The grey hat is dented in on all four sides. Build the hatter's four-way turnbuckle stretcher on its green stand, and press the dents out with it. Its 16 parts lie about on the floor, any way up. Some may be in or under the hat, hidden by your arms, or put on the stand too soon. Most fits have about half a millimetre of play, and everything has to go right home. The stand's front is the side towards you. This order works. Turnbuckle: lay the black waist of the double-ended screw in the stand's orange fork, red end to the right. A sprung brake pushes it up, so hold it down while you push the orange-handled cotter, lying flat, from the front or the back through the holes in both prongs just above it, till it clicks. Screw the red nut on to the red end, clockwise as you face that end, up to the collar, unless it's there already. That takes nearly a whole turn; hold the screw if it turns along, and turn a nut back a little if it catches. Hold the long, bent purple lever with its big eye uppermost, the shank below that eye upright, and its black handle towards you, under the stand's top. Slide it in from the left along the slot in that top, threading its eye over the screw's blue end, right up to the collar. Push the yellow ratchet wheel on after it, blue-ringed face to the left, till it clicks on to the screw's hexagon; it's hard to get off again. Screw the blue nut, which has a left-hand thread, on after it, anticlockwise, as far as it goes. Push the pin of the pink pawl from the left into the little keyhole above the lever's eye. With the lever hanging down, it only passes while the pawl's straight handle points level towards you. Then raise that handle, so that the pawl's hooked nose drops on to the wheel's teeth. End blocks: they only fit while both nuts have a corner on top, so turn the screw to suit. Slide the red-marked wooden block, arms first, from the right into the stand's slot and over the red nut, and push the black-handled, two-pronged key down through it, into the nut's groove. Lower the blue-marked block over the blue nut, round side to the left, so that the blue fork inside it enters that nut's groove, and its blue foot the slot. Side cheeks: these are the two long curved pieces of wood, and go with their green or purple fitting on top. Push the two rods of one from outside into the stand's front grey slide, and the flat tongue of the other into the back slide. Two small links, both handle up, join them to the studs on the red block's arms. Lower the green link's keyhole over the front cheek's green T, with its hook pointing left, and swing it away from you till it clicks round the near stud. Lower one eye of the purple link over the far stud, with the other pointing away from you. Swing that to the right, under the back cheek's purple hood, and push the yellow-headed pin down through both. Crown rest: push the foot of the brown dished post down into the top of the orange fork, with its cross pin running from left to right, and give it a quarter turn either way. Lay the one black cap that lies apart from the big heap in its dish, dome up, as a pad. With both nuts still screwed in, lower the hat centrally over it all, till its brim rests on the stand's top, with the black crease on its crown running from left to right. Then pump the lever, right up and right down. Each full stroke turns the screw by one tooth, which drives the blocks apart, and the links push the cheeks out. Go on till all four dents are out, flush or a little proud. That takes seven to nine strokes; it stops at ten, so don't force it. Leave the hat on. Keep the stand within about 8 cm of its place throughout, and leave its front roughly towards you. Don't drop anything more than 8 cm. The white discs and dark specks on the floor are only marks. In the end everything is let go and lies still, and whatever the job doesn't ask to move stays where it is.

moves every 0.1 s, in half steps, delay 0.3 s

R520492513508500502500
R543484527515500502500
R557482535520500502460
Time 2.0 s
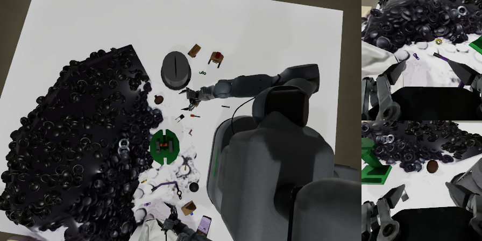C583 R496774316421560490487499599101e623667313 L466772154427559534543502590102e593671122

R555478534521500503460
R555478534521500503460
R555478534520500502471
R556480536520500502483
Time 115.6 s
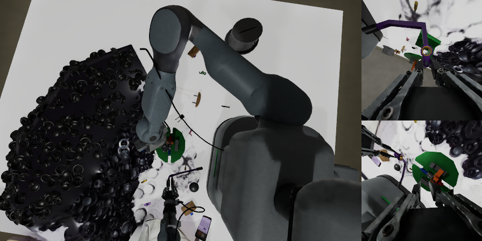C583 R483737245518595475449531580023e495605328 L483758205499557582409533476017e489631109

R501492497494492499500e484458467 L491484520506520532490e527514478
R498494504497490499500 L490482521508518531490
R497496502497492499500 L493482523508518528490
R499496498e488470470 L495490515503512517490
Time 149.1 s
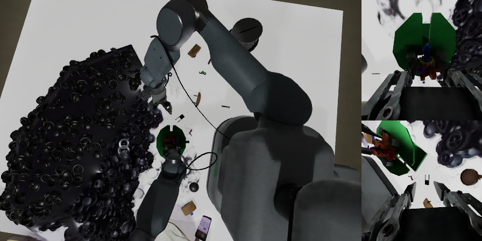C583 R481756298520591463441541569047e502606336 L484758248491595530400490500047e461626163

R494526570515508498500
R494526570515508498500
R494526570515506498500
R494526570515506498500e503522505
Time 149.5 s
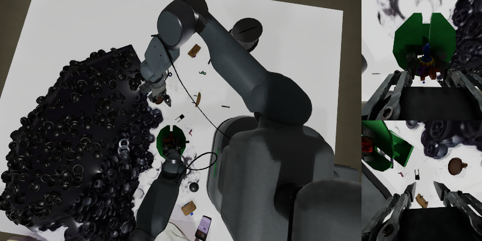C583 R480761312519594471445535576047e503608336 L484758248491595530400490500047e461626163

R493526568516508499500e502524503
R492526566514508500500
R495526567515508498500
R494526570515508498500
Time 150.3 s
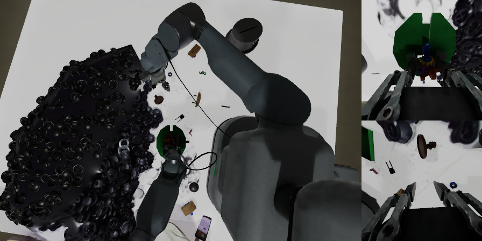C583 R479772339520597489455519587047e502617336 L484758248491595530400490500047e461626163

R493524568515506498500
R494524565513506499500
R495516541509504499500
R496512535509504499500e490522485
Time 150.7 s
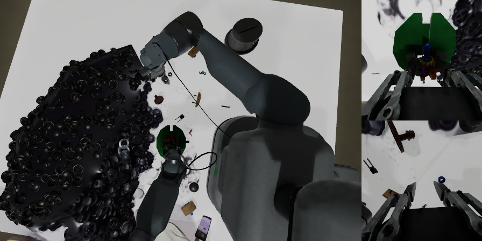C583 R478777353522598498460511591047e501624334 L484758248491595530400490500047e461626163

R494512532507504500500e488524481
R499512536509502499500
R499510532506502498500
R497514518504502500500
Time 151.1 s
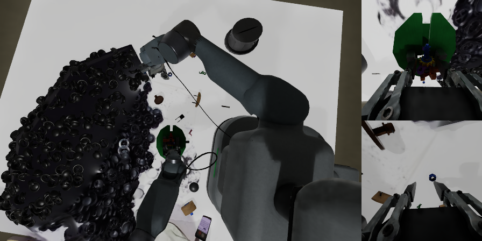C583 R477780362522597503463505593047e501630332 L484758248491595530400490500047e461626163

R498514515
R501512509
R499510506502502499500
R496510505e492518484
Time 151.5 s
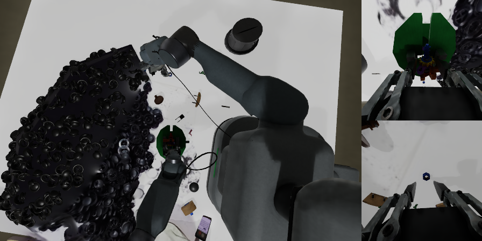C583 R478783368523597507465502594047e500635330 L484758248491595530400490500047e461626163

R498512504e492518484
R500510512504498500500
R502506506
hold
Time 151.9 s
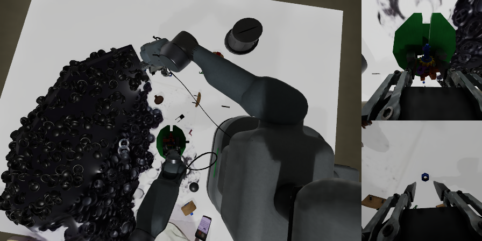C583 R477785369524597507466501594047e500638329 L484758248491595530400490500047e461626163

hold
hold
R503516501498500501488
R507530500498500501488
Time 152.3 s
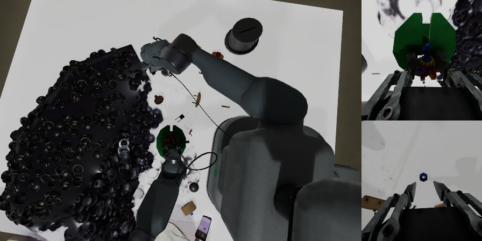C583 R478786370524597509465500594047e500640328 L484758248491595530400490500047e461626163

R509524499500500500492
R503520498
R499522498
R506524498
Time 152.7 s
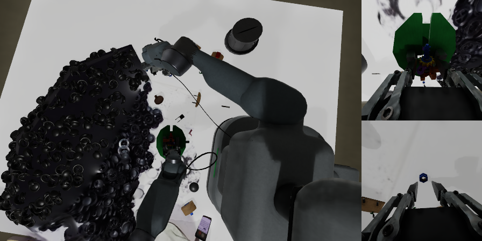C583 R479789370524597509466500594037e501644327 L484758248491595530400490500047e461626163

R502514499
R497510499
R499512498
R502514496
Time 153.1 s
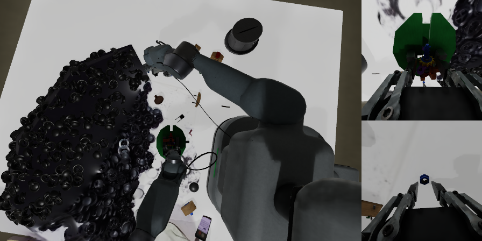C583 R480793371524597509465500594036e503648326 L484758248491595530400490500047e461626163

R501510497
R499510498
R500512500
R502508499
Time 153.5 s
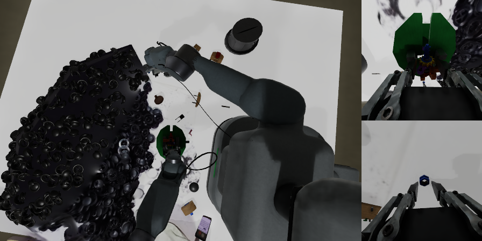C583 R481795371524597509465500594036e504651325 L484758248491595530400490500047e461626163

R499502498498500501463
R496500498498500501463e497506492
R497500499498502501475e497506492
R500500500499498498475
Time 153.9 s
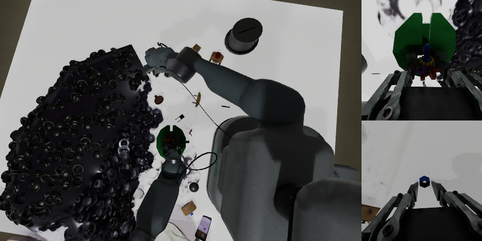C583 R481797371523597509465500594031e505654325 L484758248491595530400490500047e461626163

R501500502502500499475
hold
hold
hold
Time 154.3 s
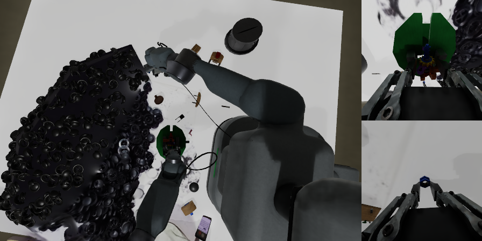C583 R481797371523597508466501594026e504655324 L484758248491595530400490500047e461626163

hold
R500470496 L501490497
R498440494497498499490 L502482496
R500446496 L502484499
R506460475496500500490 L499482498
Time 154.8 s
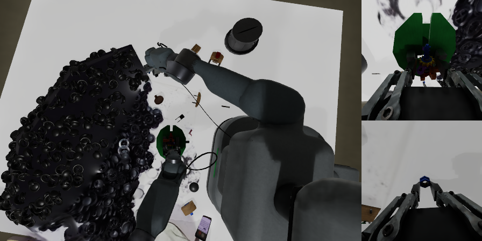C583 R481796371523597509466500594026e504653324 L484757248491595530400490500047e461626163

R509458454493498500490 L498478497
R501454452493498500490 L498476497
R502456451493498500490 L498474497507500500494
R506456446490498499490 L496472493512500500494
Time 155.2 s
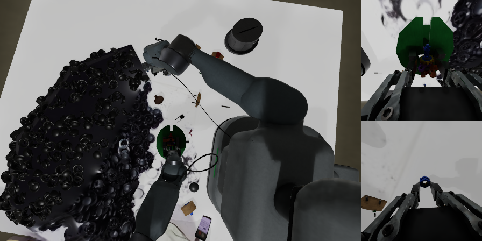C583 R480786367523597507465502594026e499638327 L485754246491595530400491500047e461624161

R504464455492498498490e502450515 L496480490510500501500
R501464457493498500490e504452514 L496484490510502501500
R499460446489498502490 L496484490512502500500
R497464454491498501490 L495486492509500499500
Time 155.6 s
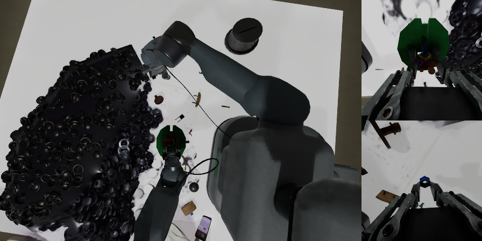C583 R479777357522597502463507593026e496624328 L484749245491593534400491499043e462620156

R501464457493498500490 L497486492510500501500
R504460450493498500490 L493484493513500501500
R502466458494498502490 L496490490509500499500
R503468456493498500490 L495488492510500501500
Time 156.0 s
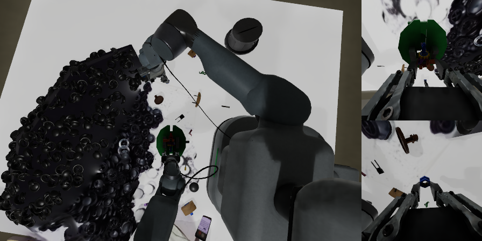C583 R478770348522598496462512592026e496615330 L483746243491591541400491499042e463618149

R503462448491498501490 L495482492513502501500
R499472461494498502490 L496488490509500499500
R499474458493498500490 L493488493510500501500
R502470447491496501490 L493482493514502500500
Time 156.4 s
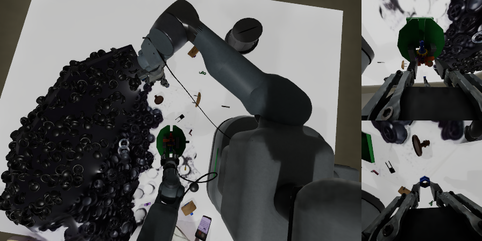C583 R479762339521597492461516591026e497607330 L482743242491587549400491499042e465617142

R494464435489496502490 L493482485514500500500
R495464432489496502490 L491482486514500500500
R498466433488496500490 L494482487514500500500
R498466433488496500490 L491480486514500500500
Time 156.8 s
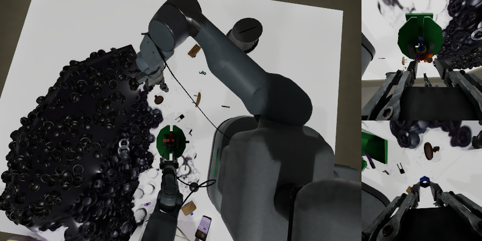C583 R478756329521597487459520589026e498600329 L481740240492582556400491498042e468615135

R498466433488498500490 L494482487516500499500
R498464433489498502490e494468480 L490482488514500500500
R498466433491496501490e492468477 L488484484514500500500
R500466436490496499490 L486482485515500502500
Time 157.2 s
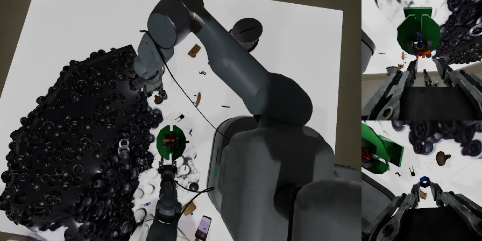C583 R477749316520596481457527586026e498594328 L481736238493575565400492498042e473614127

R500466436488496500490 L487484482514500500500
R499464434489496502490 L486484485514500500500
R499464432488496500490 L483484485514500503500
R498466433488496500490e495476477 L488484484514500500500
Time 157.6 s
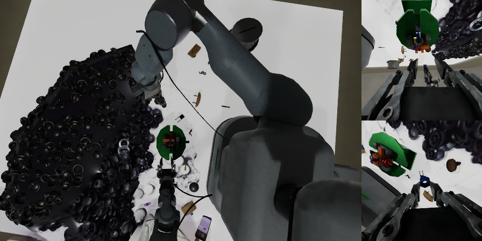C583 R476742303520595475455532583026e498588325 L480732235493567574400493497042e477613119

R496466434489498502490e494474475 L489484486514500500500e527510468
R498466437491496501490 L488486484513500501500e528512470
R499466439491496501490 L486484485514498500500
R498464433488496500490 L484482486515500502500
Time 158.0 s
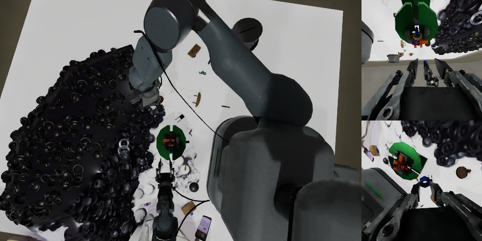C583 R476736291520593468453537580026e498584323 L479728233494559580400494497042e481613114

R498466433488496500490 L486484485515500502500
R498468433489496502490 L488486484514500500500
R498472430489496502490 L489486483514500500500
R498476430488496500490 L488486484513500501500e529520475
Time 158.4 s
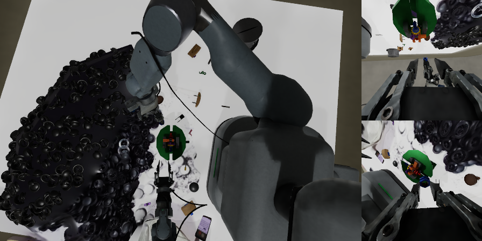C583 R475729277520590462450543576026e498579319 L477723231494549587400494497042e487615108

R496480429488496500490 L488486484513500501500e533524474
R497480428488496500490 L484482486515498502500
R499482427487496501490 L487484487515500502500
R499484432488496503490 L489486486514500500500
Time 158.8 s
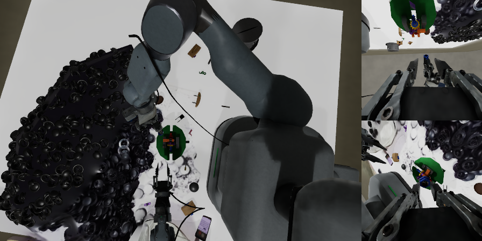C583 R474723263520587456448548571026e497578317 L476719228495539592400495497042e491618105

R502492458493498500490 L488494489507498500500e527524483
R503494463494498499490 L490498495506500501500e529528482
R500492462493498500490 L489492502508500502500
R496490460494498502490 L489494502507500500500
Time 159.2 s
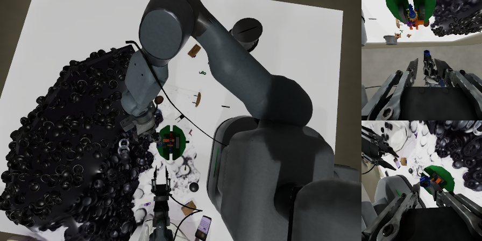C583 R473720250520584450446552566026e495578315 L475715226495529596400495496042e494621102

R498494471 L494498502504500500500
R498496475496498500490 L493500504e516520492
R501498478e499510506 L494502506e521524489
R498498482 L493500504
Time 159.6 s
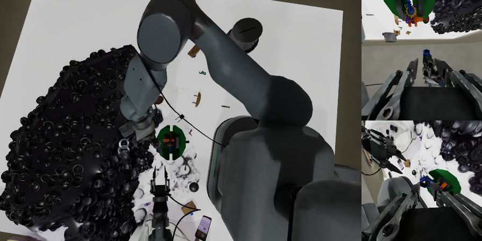C583 R473718243520582447445555564026e494579313 L474714226495525597400496496042e498624100

R498496485497500502490 L495502503
R497498488 L497502502
R501498487 L498502504e513516494
R500498486497498499490 L496502505501500502500e517520494
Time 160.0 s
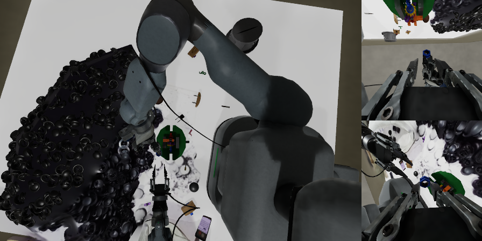C583 R473717239521581445445556562026e494580313 L473714227495524597400496496042e500627099

R501498490 L497500502
R500500496 L497502499
L496502498
L494500499
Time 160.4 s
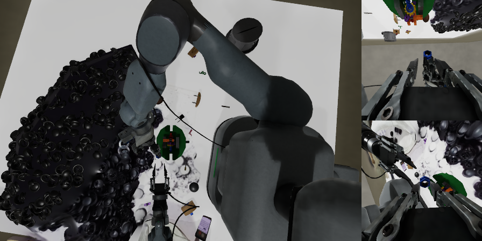C583 R473717237521581444444556561026e493580313 L473714228495523597400496496042e502629099

L494500499
L494500499
L496502498
L496502498
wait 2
L494502516
L490504530501498502500
L494502525
L498506520e502522503
L496506519e507526503
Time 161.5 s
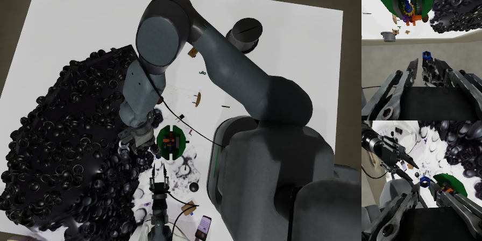C583 R473717236521580444444557560026e493581313 L472715229494523597400495495042e501630099

L498502523
L497504518
L499502510
L498504508
